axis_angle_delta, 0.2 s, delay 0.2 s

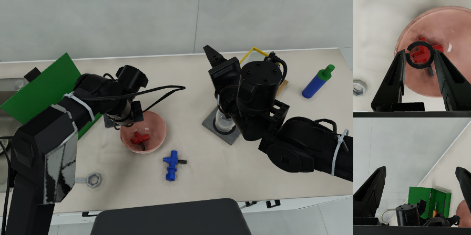R 427 -114 334, 95 19 -25, -17 -36 -92, 76. L 423 114 112, 26 2 -97, 13 -99 2, 32. Camera 98 -2 722, 47 -4 -88, -9 -100 0

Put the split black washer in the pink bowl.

right rotation: -0.37 -0.69 -0.62 0.1; gripper: 7.7
left position: -0.7 -2.2 -4.9; rotation: 0.18 0.23 -0.96 4.2; gripper: 2.1
